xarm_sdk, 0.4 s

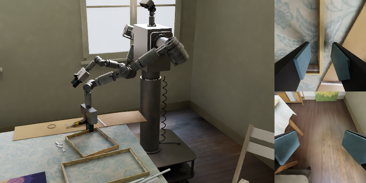R 532 -395 134, 73 1 -68, 0 -100 -1, 82. L 523 222 23, 0 0 -100, 25 -97 0, 36. Base. Camera 779 1834 864, -32 -88 -34, -94 34 0
right.set_servo_cartesian([532.0, -395.3, 133.8, -179.2, -47.1, -0.4])
right.set_gripper_position(850)
left.set_servo_cartesian([523.1, 222.4, 23.0, -179.9, -0.1, 14.4])
left.set_gripper_position(373)
base.move(0.0, 0.0, 0.0)

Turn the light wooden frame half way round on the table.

right.set_servo_cartesian([532.0, -395.3, 134.5, -179.2, -47.1, -0.5])
left.set_servo_cartesian([522.7, 222.5, 22.8, -179.9, -0.1, 14.4])
left.set_gripper_position(283)
